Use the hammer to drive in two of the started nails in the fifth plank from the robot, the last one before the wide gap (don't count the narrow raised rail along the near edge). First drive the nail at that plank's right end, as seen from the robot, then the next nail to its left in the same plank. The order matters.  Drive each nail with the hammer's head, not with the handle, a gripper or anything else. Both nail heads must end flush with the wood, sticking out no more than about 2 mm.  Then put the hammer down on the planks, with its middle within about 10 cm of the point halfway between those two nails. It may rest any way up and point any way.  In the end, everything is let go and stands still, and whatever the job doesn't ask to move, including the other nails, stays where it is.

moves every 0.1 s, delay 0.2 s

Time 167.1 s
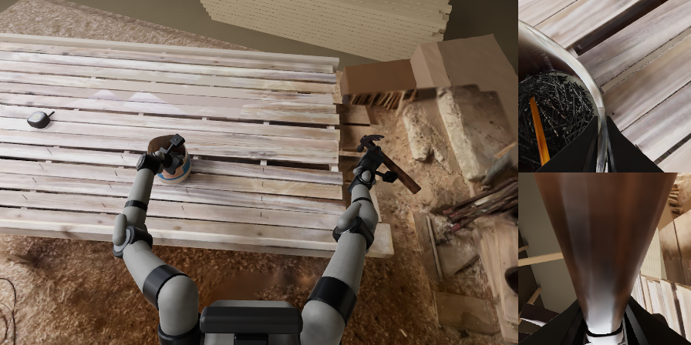C557 R625732438554507584484599502027e563693326 L425767431537581545578499438006e418706324

R467587489488496507490
R447649478480494511490
R432680458476493513490
R422691440473493515490
R480542485494498504490
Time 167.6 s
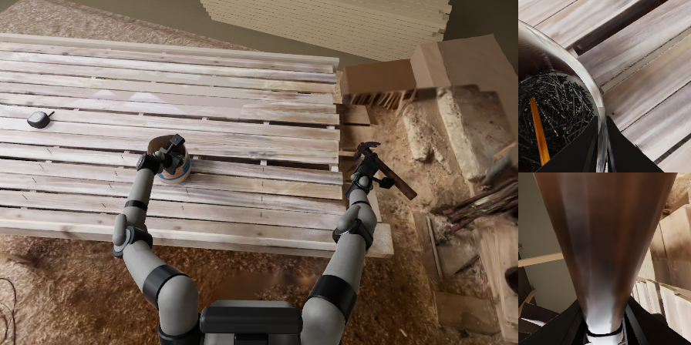C557 R611776429548530582474595481027e563696326 L425767431537581545578499438006e418706324

R520430525506500497472
R540370533515502493472
R559322537525505488475
R552369521520505490475
R527447503509503495475
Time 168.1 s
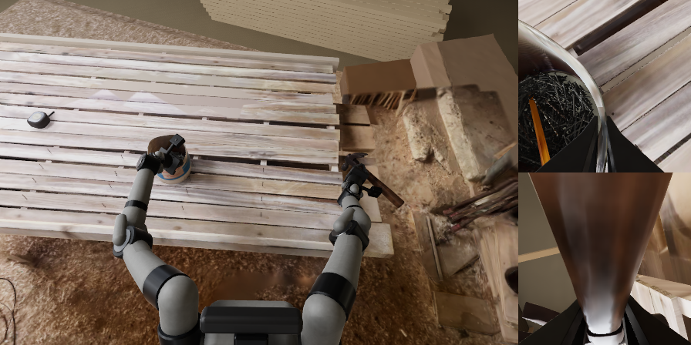C557 R616750437549518585478597492027e562699327 L425767431537581545578499438006e418706324

R476584485489498506490
R437674477476493513490
R419701458472491515490
R419689442472493515490
R486532488495499503490
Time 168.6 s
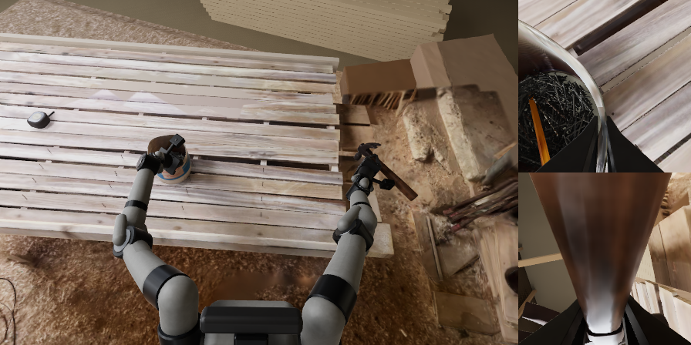C557 R608780428546532583473594479027e563698326 L425767431537581545578499438006e418706324

R500500500500500500473
R500500500500500500475
R498499501500500501475
R498499502499499501475
hold
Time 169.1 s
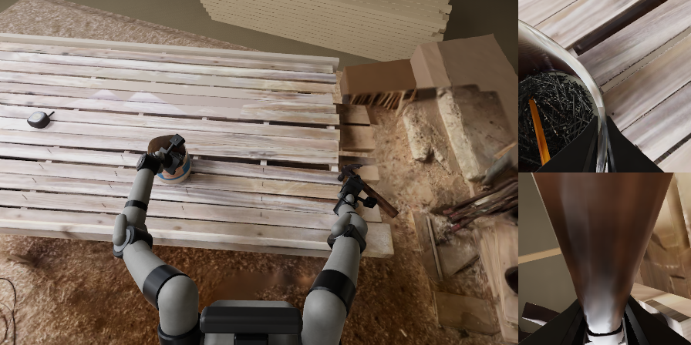C557 R608783427547533582472593478027e562705326 L425767431537581545578499438006e418706324

hold
hold
hold
R498489497
R497478494
R498470489
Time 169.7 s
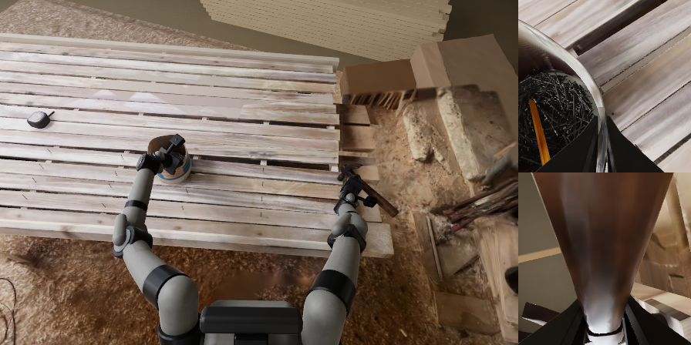C557 R606782427545534582472593477027e563702326 L425767431537581545578499438006e418706324

R504470484502501498490
R508478484502502498490
R507487487502502498490
R503495492e511494494
R501498496e508498496
